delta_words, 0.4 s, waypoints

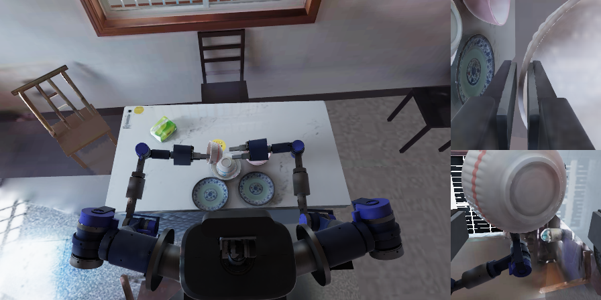R 14 1166 638, -99 16 -3, 16 99 1, 73. L -116 1219 648, 99 16 2, 16 -99 0, 6. Camera 1399, -2 87 49, 100 2 0

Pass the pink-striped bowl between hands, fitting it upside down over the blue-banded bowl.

R right 2 up 11 near 4 tipnear 1 tipleft 8 close 1 L right 35 up 9 near 11 tipright 14 close 6
